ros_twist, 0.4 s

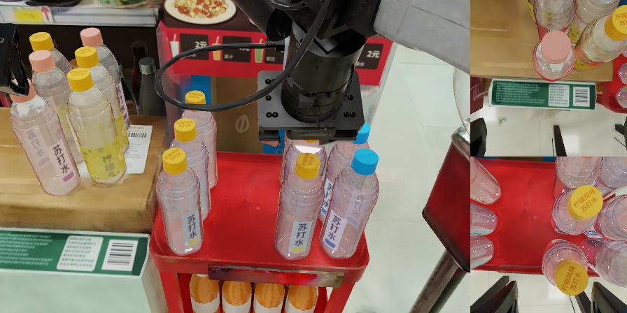R 271 -82 241, 40 -4 -92, -3 -100 3, 52. L 281 278 306, 47 -1 -88, 1 -100 1, 98. Camera -85 1 551, 72 -2 -70, -1 -100 1

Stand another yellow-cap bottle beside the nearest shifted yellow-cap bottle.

right_twist: {linear: {x: -0.008, y: -0.032, z: -0.042}, angular: {x: 0.00, y: 0.00, z: 0.00}}
right_gripper: {position: 0.053}
left_twist: {linear: {x: 0.000, y: 0.000, z: 0.000}, angular: {x: 0.00, y: 0.00, z: 0.00}}
left_gripper: {position: 0.098}
